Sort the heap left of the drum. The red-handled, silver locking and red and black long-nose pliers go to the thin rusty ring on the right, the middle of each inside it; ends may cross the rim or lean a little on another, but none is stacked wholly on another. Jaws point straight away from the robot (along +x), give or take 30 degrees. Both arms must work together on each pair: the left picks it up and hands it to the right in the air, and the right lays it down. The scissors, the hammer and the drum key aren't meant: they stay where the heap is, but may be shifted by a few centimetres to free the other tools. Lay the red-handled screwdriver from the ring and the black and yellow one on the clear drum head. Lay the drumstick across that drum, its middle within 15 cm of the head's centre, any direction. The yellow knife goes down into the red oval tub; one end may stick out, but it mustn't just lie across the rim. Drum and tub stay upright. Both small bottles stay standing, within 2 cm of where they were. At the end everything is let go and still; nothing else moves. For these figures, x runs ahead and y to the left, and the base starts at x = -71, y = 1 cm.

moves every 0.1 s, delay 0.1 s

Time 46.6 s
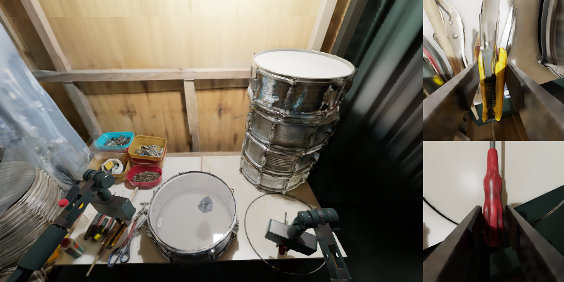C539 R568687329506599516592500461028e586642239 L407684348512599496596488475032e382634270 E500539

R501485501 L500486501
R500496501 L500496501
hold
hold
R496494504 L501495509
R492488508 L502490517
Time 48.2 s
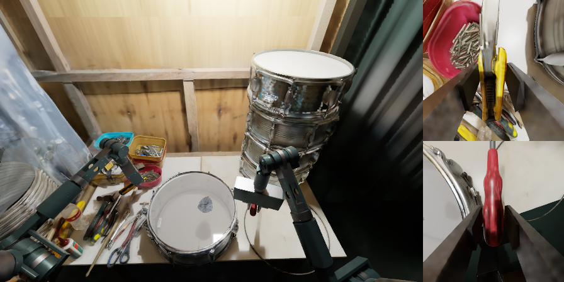C539 R533654348505598517597499477028e572629279 L413672398509595528559518421032e381616296 E500539

R442499497500482501490e488486516 L506499547515526504490
R443499497500483501490e490484518 L506499547515526504490
R454509499500486499490 L504515536511520504490
R461519498500488499490 L503530525507513503490
R480523498500494500490e505498506 L502534511503506501490
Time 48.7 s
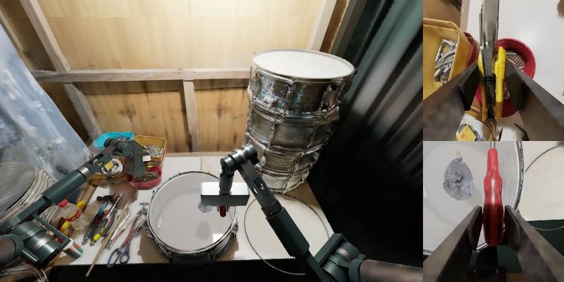C539 R506658346499599516600500506028e566623284 L414679418518588544522540411032e382610302 E500539

R495523498e515502507 L501531502
R503519502 L501524499
R501515500 L501517499
R501507500500500500514 L500508500500500500514
R500502499500500500514e510497510 L500501500500500500512
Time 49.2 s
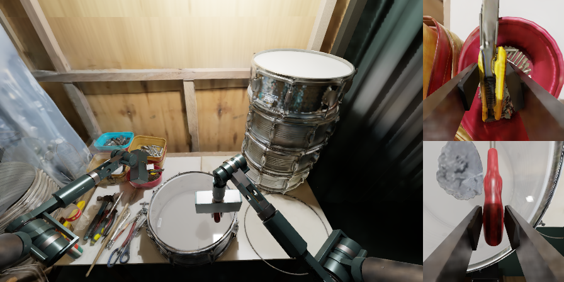C539 R504665346499599517600500507032e569623285 L415690419518588544520540411035e386609304 E500539

R500500500500500500509e509496511 L500499500500500500507
R502499502
hold
hold
hold
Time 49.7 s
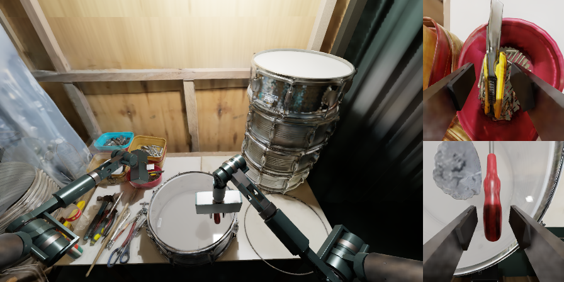C539 R504666346499599517600500507042e571623287 L415690419518588544520541411044e385610303 E500539

hold
R500496500 L500491497
R500492500 L500482495
R500486500 L494471485
R500481500e505491515 L486464474
R506476502e511490518 L476476465500497499500
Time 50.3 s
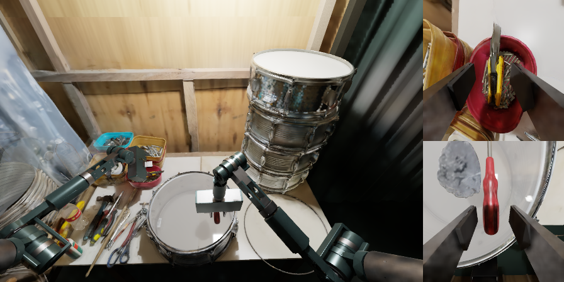C539 R504662345499599516600500507042e571622289 L415679414519588544520541411044e380613299 E500539

R514473505502498499500 L470490459499494499500
R523480506505497500510 L474504463495484496500
R531487507507496501510 L484509473493474493500
R537492507507495501511 L488514476492472493494
R538494506506495501507 L491516475492472492494
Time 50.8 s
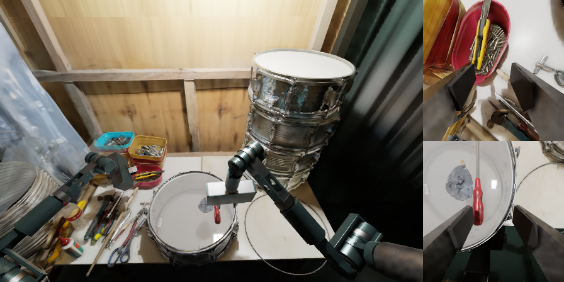C539 R516651349496597525599501514057e584622293 L402678396511590542553530421040e372622284 E500539

R538495506506496500510 L491517475492471492495
R538495507507496500508 L490516476492471492500
R535495506506496501509 L490516476492472492500
R534496505505497501507 L490516476492472492500
R528496505505497500507 L491515478493473493495
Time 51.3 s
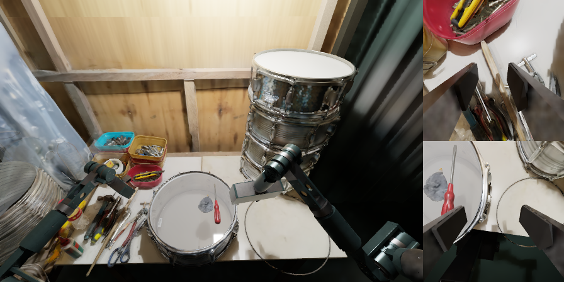C539 R535647352492593535598501521074e602625292 L396686383504595532590510458036e379629277 E500539

R524497504504498500505e531496499 L492514479493475494495
R517498502502498500500e525495501 L495511484495482495500
R513499502502499499500 L497507490497488496500
R506499501 L498503495498494498500
R502500500
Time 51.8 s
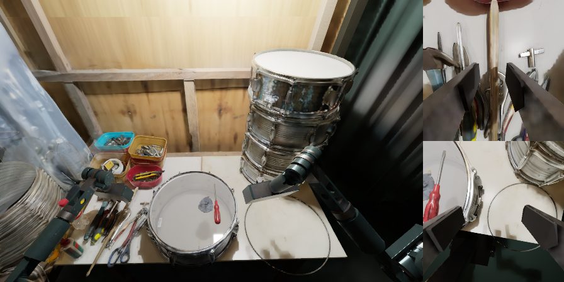C539 R543646353491592539597499524078e613624291 L394691376503597526599500487032e384633273 E500539

hold
hold
L502505505
L505511509501501500500
L504515508
L502517506
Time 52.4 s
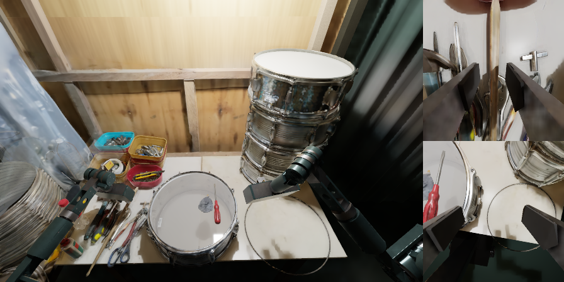C539 R543646353491592539597499524078e613624291 L394695378504596526599500487032e385632274 E500539

L502516505
L501514504
L501513503
L500512503
L500507501499500500468
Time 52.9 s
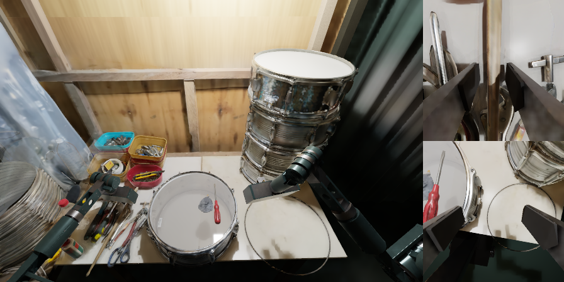C539 R543646353491592539597499524078e613624291 L395702380504596526599500486032e386632276 E500539

L500502500499500500468
L500499500500500500486
L500500500500500500486
L501500500500500500486
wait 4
L499495495
L498489491
L500482489
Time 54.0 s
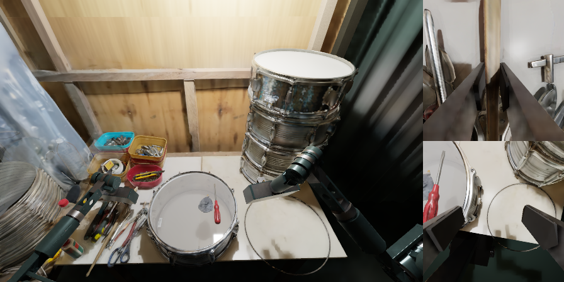C539 R543646353491592539597499524078e613624291 L396700379504597526599500486015e386632275 E500539

L501476489
L503469493
L505464497
L505471500
L504479501
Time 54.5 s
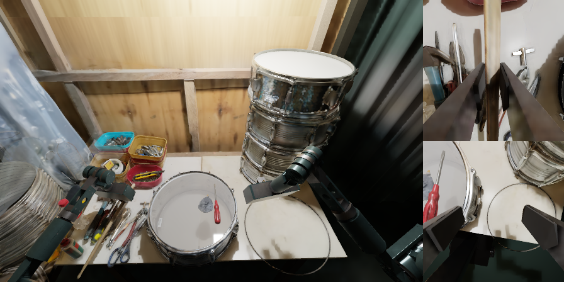C539 R543646353491592539597499524078e613624291 L397685375504597526599500486015e385633273 E500539

L502490500
L501497501
hold
hold
L503491501
L507482503
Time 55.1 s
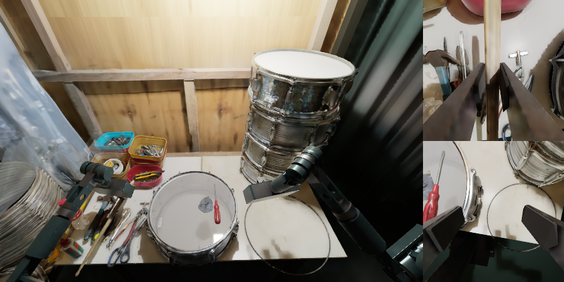C539 R543646353491592539597499524078e613624291 L397682375503597525599500486015e386632276 E500539

L515467507
L520455509
L530450511
L538450511
L550463510501498500490
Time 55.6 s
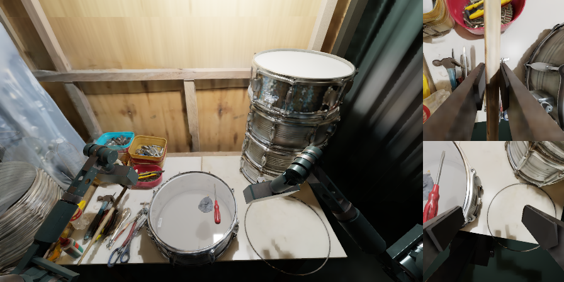C539 R543646353491592539597499524078e613624291 L410660379503597525599500487015e393627285 E500539

L557475508501496500490
L563488504500495499490
L564496504500495499490
L566500503500495500490e527488513
L565499502500495500490e523485515
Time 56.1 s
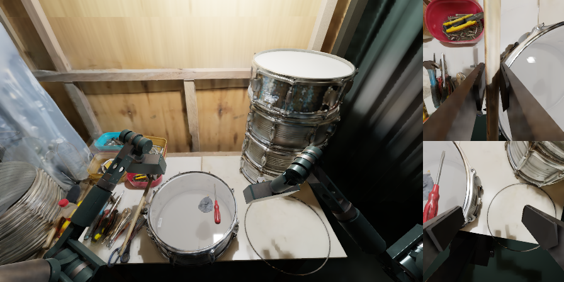C539 R543646353491592539597499524078e613624291 L442654383501597526600500497015e411621294 E500539

L562499502500496501490
L564499503500495500490
L563503502500495500490e528478514
L558507502500496500490e522476516
L531516502
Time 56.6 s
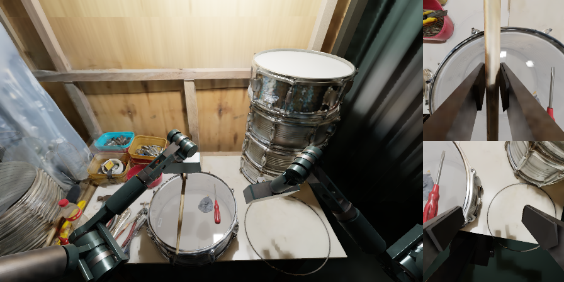C539 R543646353491592539597499524078e613624291 L474656384498597525600500506015e423613300 E500539

L511525500
L502523500
L499518499e484498508
L499509499500499500514e480494512
L496500502501500501514
